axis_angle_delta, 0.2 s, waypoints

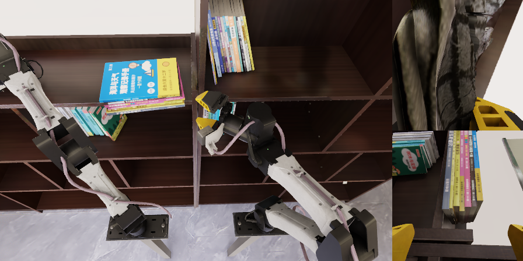R 258 -2 29, 53 85 -2, 2 1 100, 94. L 435 607 52, 61 61 -50, 26 44 86, 13. Camera -166 19 549, 56 -1 -83, -3 -100 0

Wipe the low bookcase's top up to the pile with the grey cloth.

right position: 0.0 0.0 0.0; gripper: 9.4
left position: -0.3 0.6 -0.9; rotation: -0.96 -0.10 0.27 1.8; gripper: 0.7
